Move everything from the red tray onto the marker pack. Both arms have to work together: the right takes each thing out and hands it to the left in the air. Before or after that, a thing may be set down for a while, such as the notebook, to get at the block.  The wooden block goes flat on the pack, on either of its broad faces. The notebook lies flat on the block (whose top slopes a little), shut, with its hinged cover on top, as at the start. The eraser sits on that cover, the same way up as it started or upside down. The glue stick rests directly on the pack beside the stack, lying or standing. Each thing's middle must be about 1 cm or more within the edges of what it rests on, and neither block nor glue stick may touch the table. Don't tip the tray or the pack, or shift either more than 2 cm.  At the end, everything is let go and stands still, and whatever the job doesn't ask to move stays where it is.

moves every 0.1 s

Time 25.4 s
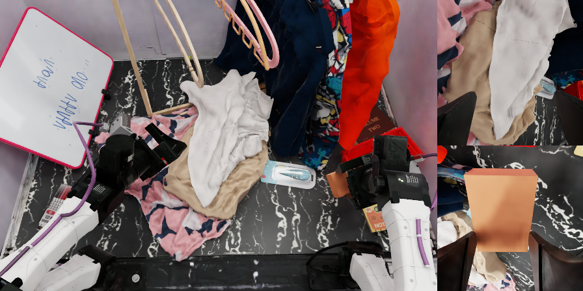C560 R582706343507586551535545418060 L475699363540547579569428508092

R452503493510490517490 L537494495496512480500
R458503496510492515490 L534493495497511481500
R457499500512491516490 L535491493496512480500
R455495505515490517490 L536489491496514479500
R463493508514492515490 L530489492497512482500
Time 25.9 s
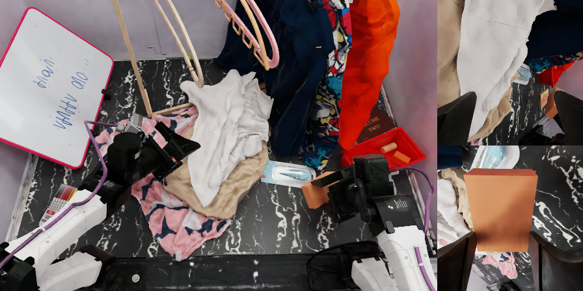C560 R566709337485581557537557427060 L486699363557543570554416508092

R460490509515492517490 L532487490496513481500
R457486511516491519490 L533484488496514480500
R464486511515493516490 L527485489497512483500
R461481511516492517490 L527484487496514482500
R460476513517492518490 L527481486495515481500
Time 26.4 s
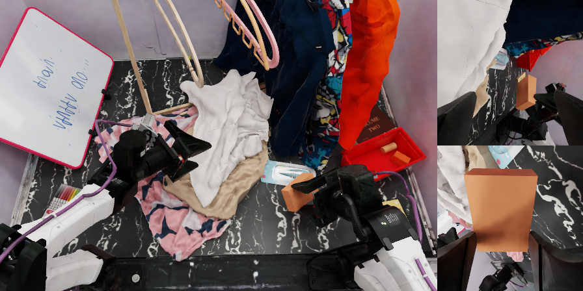C560 R553710336466572561535570437060 L494697360572536560538408509092

R455472513519491520490 L530478484494517479500
R452467512520490521490 L531476482493519478500
R455460514521492522490 L531469480493520477500
R457454516522494523490 L531464478493522476500
R460450516523496523490 L528461479494521477500
